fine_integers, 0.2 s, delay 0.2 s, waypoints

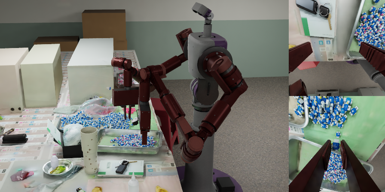R 432 30 94, 3 5 -100, -98 -21 -4, 17. L 380 393 151, 2 -2 -100, -4 -100 2, 92. Camera 526 1772 852, -10 -93 -34, -99 11 0
43161,2975,9415,-23938,19402,128,1658,37969,39271,15089,31196,-571,266,9200

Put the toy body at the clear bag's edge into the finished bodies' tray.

41411,13763,7640,-22759,20458,139,1123,37992,39288,15090,31200,-559,276,9200
